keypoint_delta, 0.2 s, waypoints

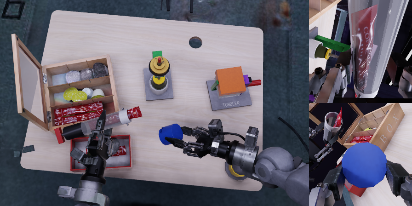R 52 1008 207, -90 28 34, 44 58 69, 54. L -138 973 251, 15 8 99, -28 -95 12, 40. Camera 1165, 0 96 29, 100 0 0

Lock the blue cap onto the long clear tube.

R494507498510486519466442463 L500500500511538495489462505
